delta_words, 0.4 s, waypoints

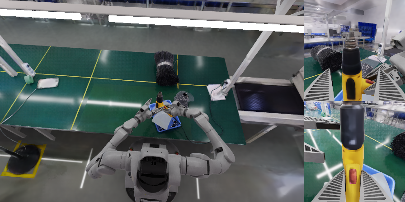R 124 1208 719, -63 57 52, 64 1 77, 38. L 56 1126 711, 64 20 74, 76 0 -65, 115. Camera 1374, 1 84 55, 100 -1 0

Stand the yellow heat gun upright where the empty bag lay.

R tipaway 0 close 25 L right 23 down 8 away 35 ccw 1 close 14
